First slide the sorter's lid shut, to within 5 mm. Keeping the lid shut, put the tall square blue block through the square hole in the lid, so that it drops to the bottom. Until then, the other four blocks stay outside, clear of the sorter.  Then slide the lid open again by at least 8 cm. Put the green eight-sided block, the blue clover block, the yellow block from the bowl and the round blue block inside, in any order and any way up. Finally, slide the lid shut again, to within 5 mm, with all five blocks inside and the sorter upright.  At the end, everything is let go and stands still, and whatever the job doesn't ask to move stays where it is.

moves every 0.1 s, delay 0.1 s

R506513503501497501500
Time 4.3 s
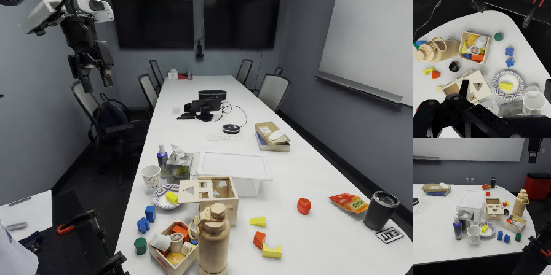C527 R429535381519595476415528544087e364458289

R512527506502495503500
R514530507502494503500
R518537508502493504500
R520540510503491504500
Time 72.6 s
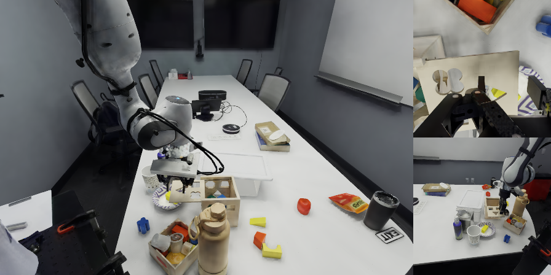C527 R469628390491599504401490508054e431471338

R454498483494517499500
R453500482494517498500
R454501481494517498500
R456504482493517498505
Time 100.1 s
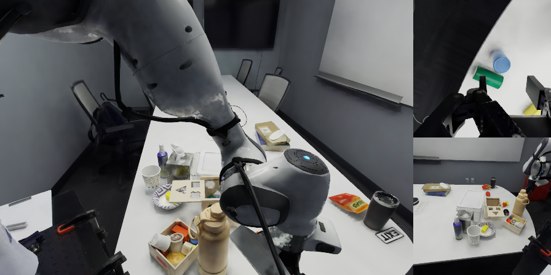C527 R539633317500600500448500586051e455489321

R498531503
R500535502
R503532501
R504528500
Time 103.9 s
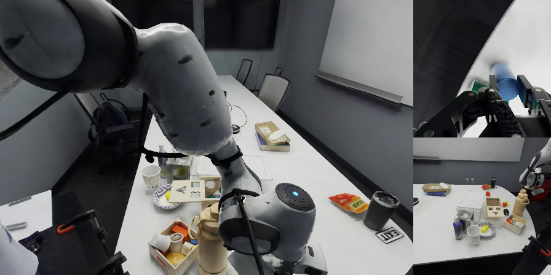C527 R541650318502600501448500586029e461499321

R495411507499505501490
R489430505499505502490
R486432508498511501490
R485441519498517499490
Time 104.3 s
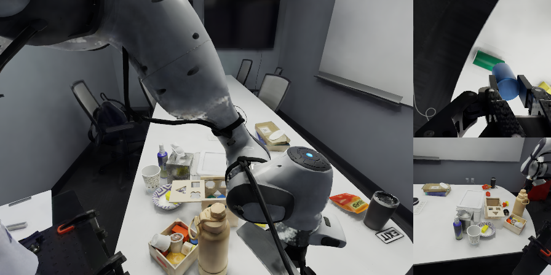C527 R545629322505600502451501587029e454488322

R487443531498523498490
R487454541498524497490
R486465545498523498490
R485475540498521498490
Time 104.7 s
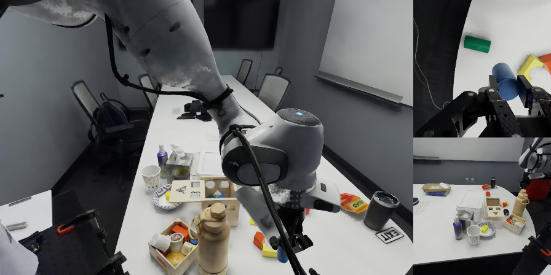C527 R547617332510600501468502595029e448481327

R483482537497521498490
R483485534497522497490
R484486529497520497490
R481487530497519496490
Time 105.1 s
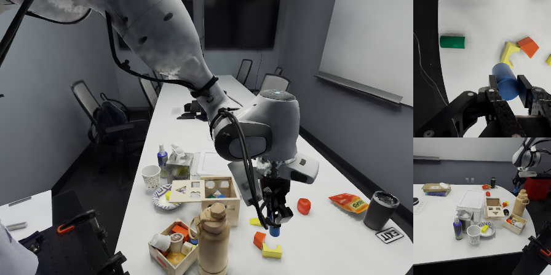C527 R544613348513599498490503599029e442479336

R478487530497519495490
R475487532497519495490
R478488522497514496490
R475488522497514496490
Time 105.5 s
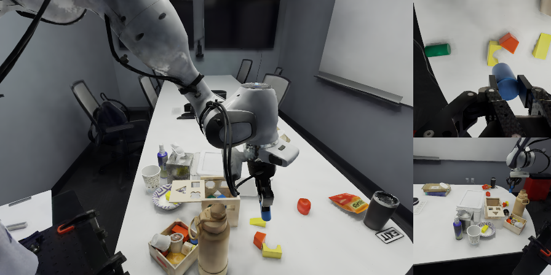C527 R540612360517598495506504600030e438479343

R474488521497514496490
R470488525497516496490
R473489521498513497490
R471489523498513497490
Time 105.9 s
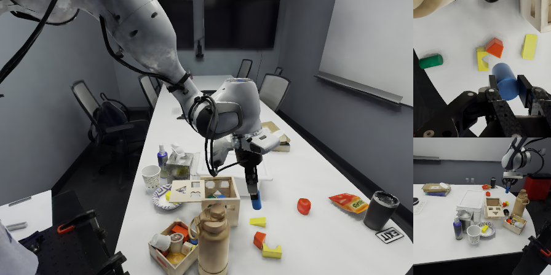C527 R534611370519598492519505598030e432478349

R470489522498514496490
R467489524498515496490
R471490519498513497490
R469491520498513497490
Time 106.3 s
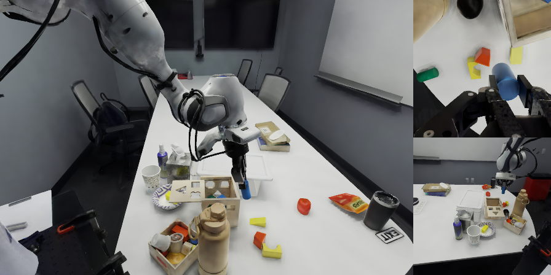C527 R528610379522597489529504596030e426478354

R469491519498515496490
R467491522497517496490
R471492516497515497490
R470493518496515497490
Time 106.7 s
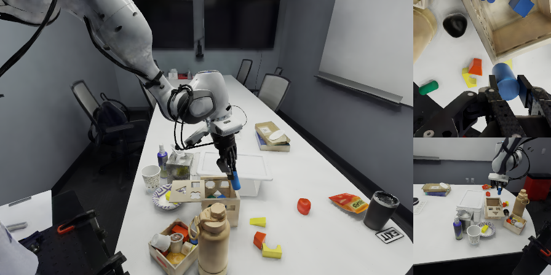C527 R519609391525596487542501591030e419477359

R473494516496515497490
R475495515496515497490
R478496513495514497490
R485496507495511498490
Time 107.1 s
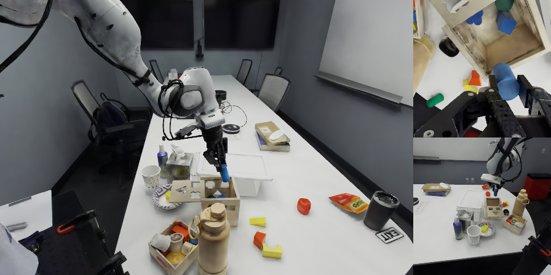C527 R511608399525596485553499585030e412477363

R490499503495511498490e491504508
R494502500495511498490
R496503498495511497490
R497504498495510497490
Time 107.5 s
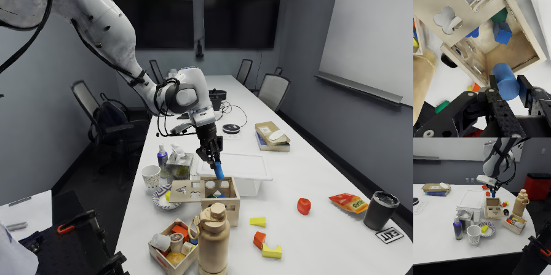C527 R508609403526595483560499580030e409479366

R497503498495509498490
R497502498495508498490
R497501498495508498490
R497501498495508498490
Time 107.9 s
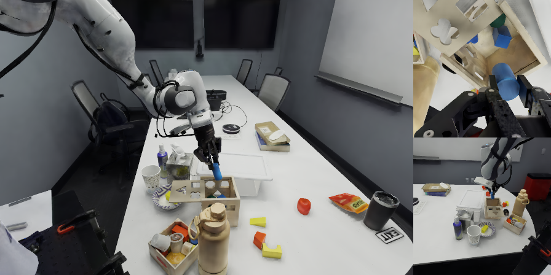C527 R506612405526595481564498577030e408481368

R498499496496507498490
R500498494496506499490
R501496493496505499490
R501495492496504500490
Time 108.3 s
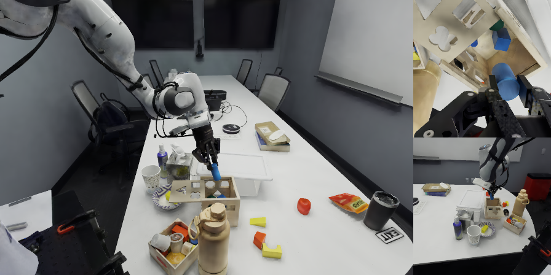C527 R506613406527594479566498575030e408482369

R501494492496504500490
R500495492496504500490
R501495494497503500490
R500497496
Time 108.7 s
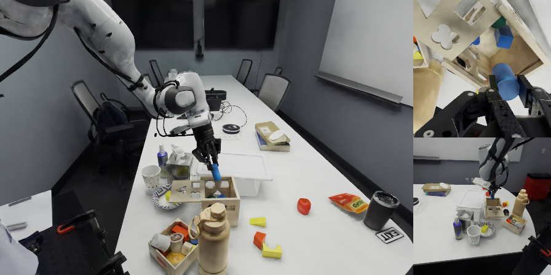C527 R506612405526594477568499573030e408482369

R500498498
hold
hold
hold
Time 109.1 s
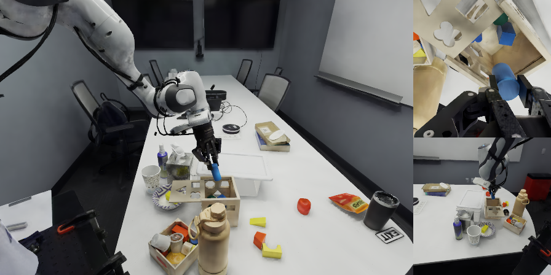C527 R506611404526593475569500572030e407483370

hold
R503512498
R505524495
R508536494
R511544495
R514549496503499499490
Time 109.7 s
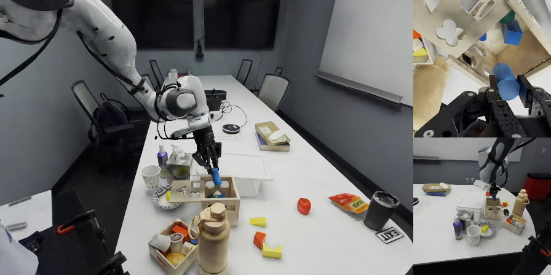C527 R507617401526593472569503572030e409486372

R515550497504499500490
R515550497504499500490
R515547498504499500490
R512536502505499500490
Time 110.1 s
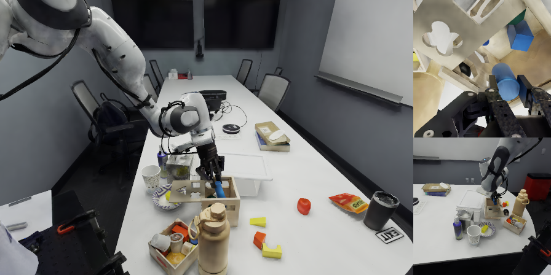C527 R510631397526592471569503572030e414494375

R511531503505499501490
R509526504505498501490
R508522505505498501490
R508520505505498501490
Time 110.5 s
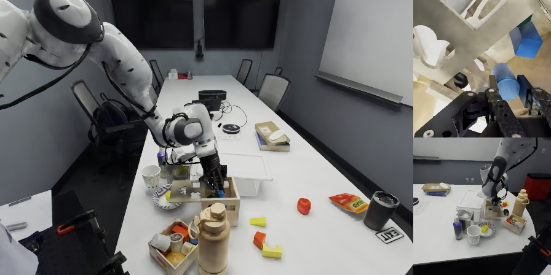C527 R512638395527592471569503572030e417500377

R506519505505498501490
R506517505505499501490
R505516505505499501490
R505515505505499501490
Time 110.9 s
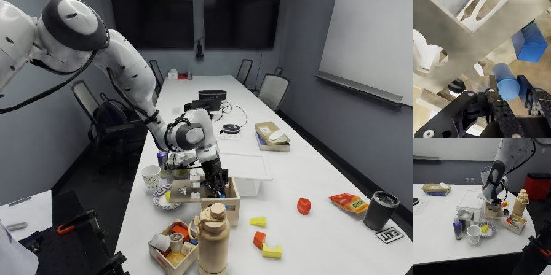C527 R514642395527592471569503572030e419503378

R505514505505498501490
R504514505505498501490
R503511506506498501514
R503509507506499501510
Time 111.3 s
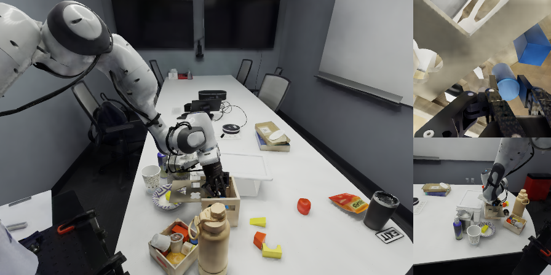C527 R514645394527592471569503572030e420505378

R502506507505499501510
R502505507505499501500
R501504507505499501500
R501505506505499501500
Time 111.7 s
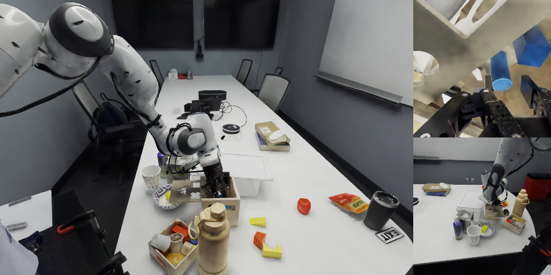C527 R515645395527592472569502572039e421505378

R501504505504499501500
R501503503
hold
hold
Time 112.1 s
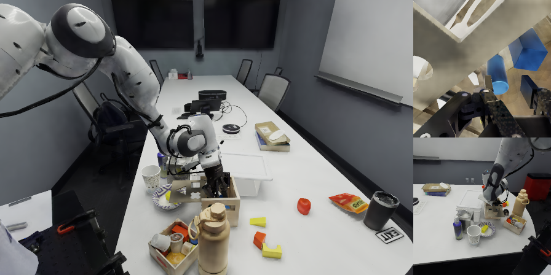C527 R515646395526593475569500573039e422506378

hold
hold
hold
hold
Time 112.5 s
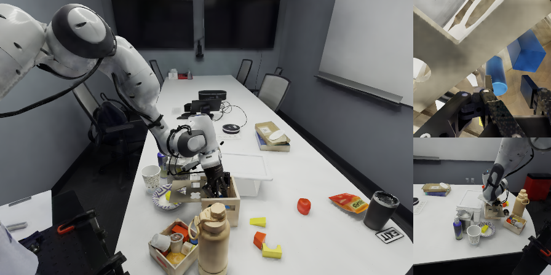C527 R515646396526593476568500573039e421505378

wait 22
R496493499
R492486500
R489474504
R486464508
R481448512501500502500
R478437514502499504500
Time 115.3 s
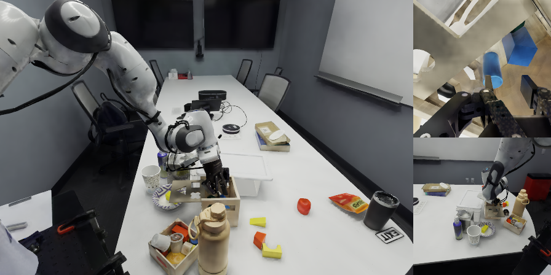C527 R514639399528593476567499574039e418500377

R465438517503498506500
R453442518504496508500
R445464515503495508500
R443483511502495507500
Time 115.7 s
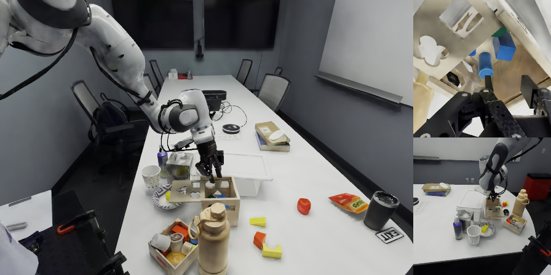C527 R505623407525595481567498575039e411489374

R444498508501495506500
R459504504500496504500
R461506506501497504507
R462507510503498503507
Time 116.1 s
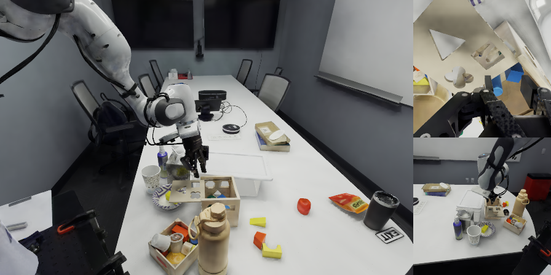C527 R491624409521596481563501577042e406484371

R457507514504498503505
R466504512504498502500
R463504513504498502500
R461505514505498503500
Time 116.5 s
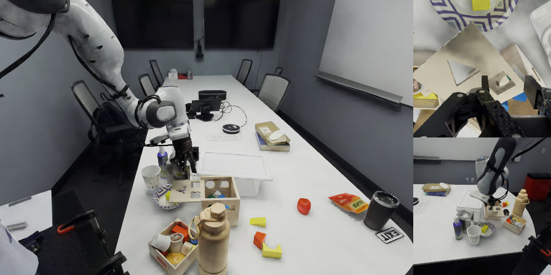C527 R481627412519597483561502579046e403483371

R456507516505498503500
R465504513505499503500
R464506514505499503506
R465508514505500503506
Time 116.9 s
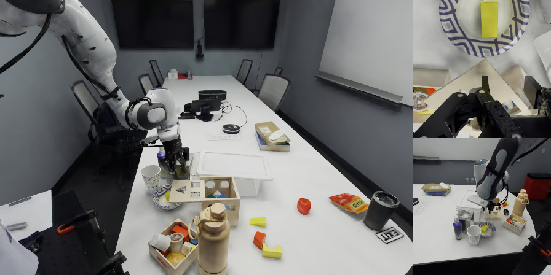C527 R470630415517597485559502581049e400482371

R465509514505500503500
R467509513505500502500
R474511510504499502500
R481512508504499502500
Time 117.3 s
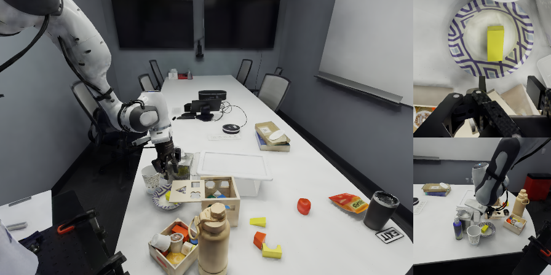C527 R462633418515598487558502582052e398482372

R488513506504499502500
R493513506504499501500
R496513505504499501500
R497513505503499501500
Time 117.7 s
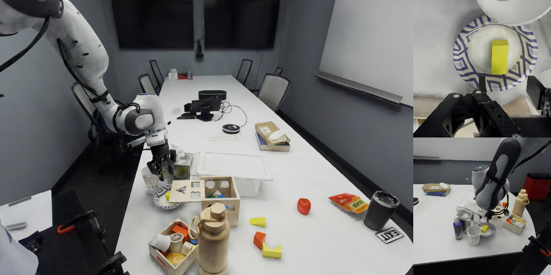C527 R457636419513599489557501582052e398483372

R497513505503499502500
R497513506503498502500
R498512506503498501500
R500509506503498501500
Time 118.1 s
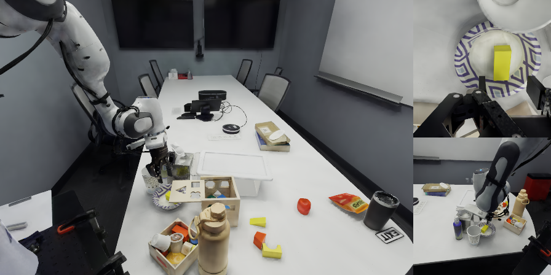C527 R455638419512599490557501582052e399484373

R501507506
R501505506
R502504506
R502504506
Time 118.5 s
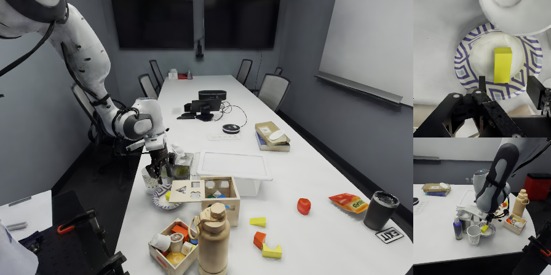C527 R455639419512599491557501582052e400485373

R502504505
R502503504
R501502503
R500501503
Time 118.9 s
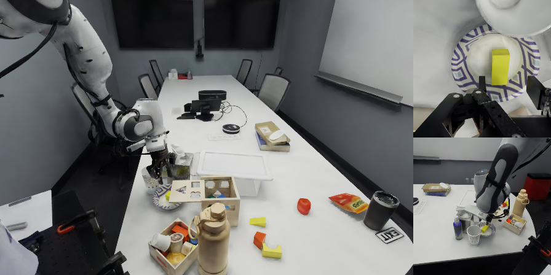C527 R456640420511599493556500583052e401485373

R500500502
hold
hold
hold
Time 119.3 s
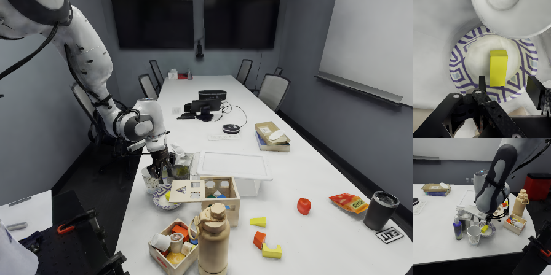C527 R456640421511599493556500583052e401486374

hold
R500515499
R501529499
R501532500
R504535500
R505533500
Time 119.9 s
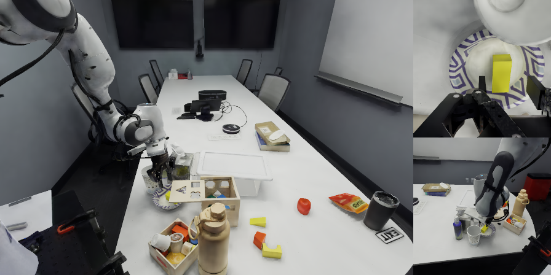C527 R455646420511599492556500583052e402489376

R505529501
R505525502
R504518502
R503514503
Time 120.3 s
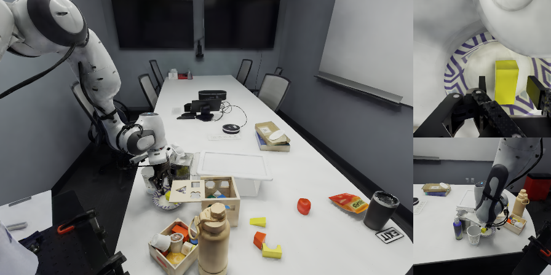C527 R456655419511599492556500583052e405496380

R503511503
R502510502
R502510502
R502510501
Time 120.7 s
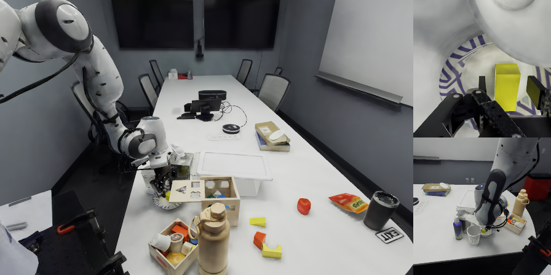C527 R457658419511599492556500583052e406499381

R502511501
R502508501
R502505502
R501502502
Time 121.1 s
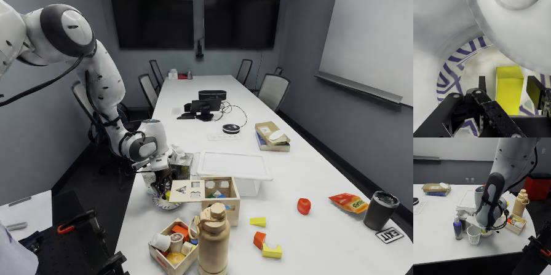C527 R457661419512599492556500583052e407501382

R501500502
R500500502
hold
hold
hold
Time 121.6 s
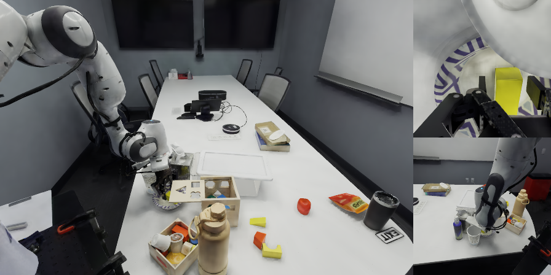C527 R457661420512599492556500583052e407502382

hold
hold
hold
R500499500500501500460
R500499500500501500460
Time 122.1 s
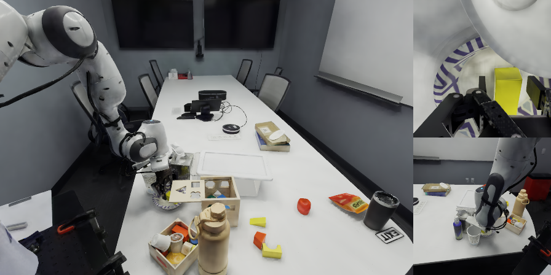C527 R457661420511599493556500583048e407502382

R500499500500501500460
R500499500500500500462
R500500500500500500470
R500500500500500500470
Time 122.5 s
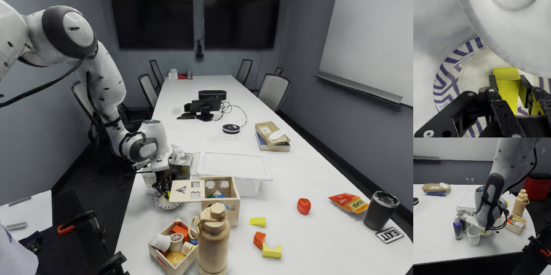C527 R457661420511599493556500583030e407501381

R500500500500500500470
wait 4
R498486500
R497472499
R491458499
R485446496
R480438492
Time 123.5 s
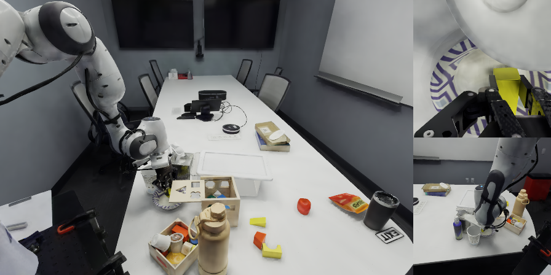C527 R458657422512599495556498583030e406498380

R476434488497501501490
R479425486496501501490
R483418484496501501490
R500421480496502501490
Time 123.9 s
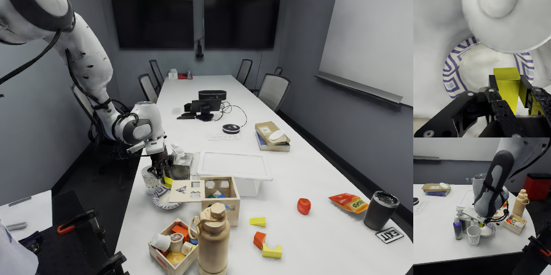C527 R454638424513599495555497583030e400485373

R515427475497504502490
R529449470497505502490
R537468468497505502490
R539483469497504501490
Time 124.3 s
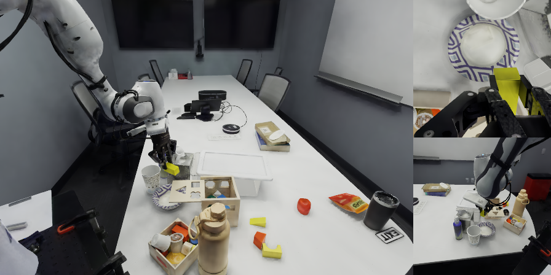C527 R462621420512599495559497581030e399475365

R529491475497502501490
R529493479497501501490
R532492483497501501490
R539491483497502501490
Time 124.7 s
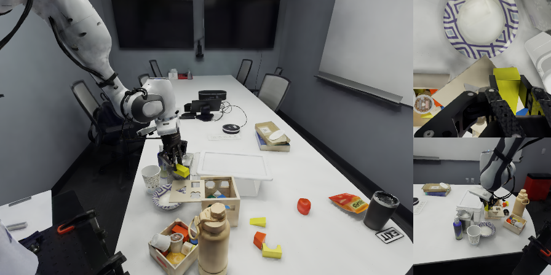C527 R472619414512599494561497579030e403474362

R533493485497502502490
R536494485496502502490
R538496485496502501490
R542497485497502501490
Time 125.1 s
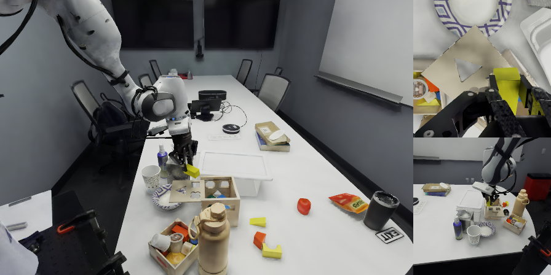C527 R483617410512599494563497578030e408474361

R534498487497502501490
R535499487497502502490
R535499488497502502490
R535498489497502502490
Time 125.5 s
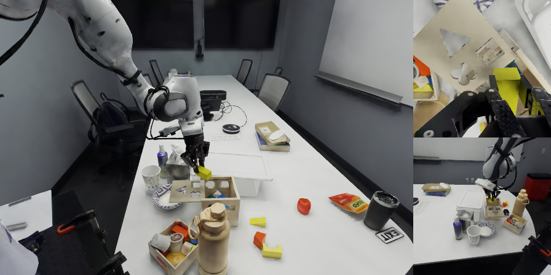C527 R495616406512599493565497576030e413476361

R532499490498502502490
R522500493498502502490
R516504495498502502490
R512507497498502502490
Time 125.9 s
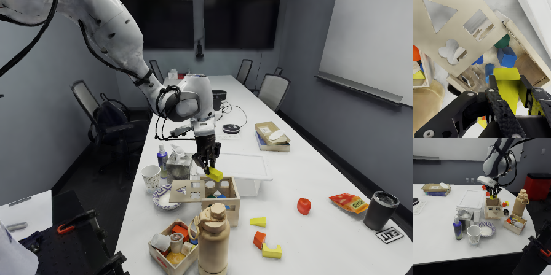C527 R504616403513599493566497575030e417478362

R510509497498501502490
R509509497498501503490
R508508497498501503490
R507507498498501503490
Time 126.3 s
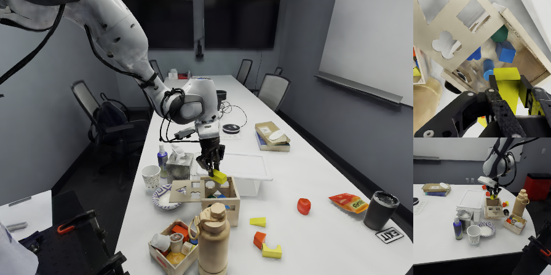C527 R507618402513599492567498574030e419481363

R506506499499501502490
R506506499
R504505500
R502504500
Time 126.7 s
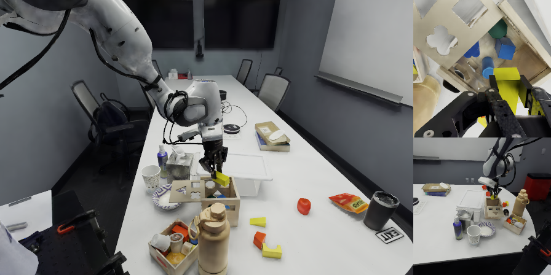C527 R510620402512599492568498573029e420482364

R501502501
R499501501
R499501501
R498501501
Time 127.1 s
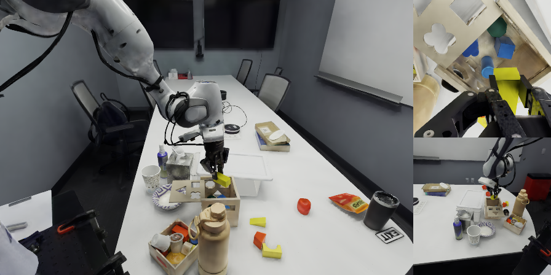C527 R510620402512599492568498573029e421483364

hold
hold
hold
hold
